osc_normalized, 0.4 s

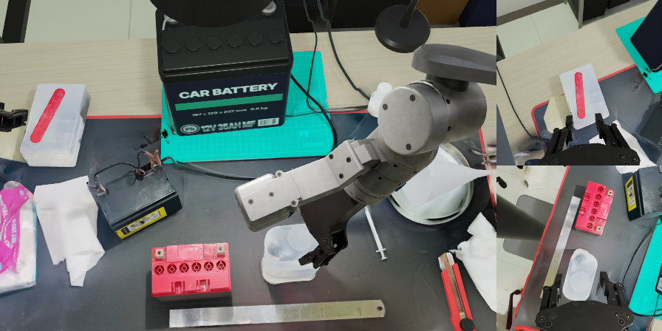R 286 -41 199, -16 39 -91, 93 38 0, 56. L 495 369 145, 53 -21 -82, -33 -94 3, 33. Camera 121 22 823, 38 -1 -92, -2 -100 0

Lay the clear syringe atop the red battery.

[-0.002, -0.001, 0.061, -0.003, 0.001, 0.004, -0.56, 0.000, 0.000, 0.000, 0.000, 0.000, 0.000, 0.07]
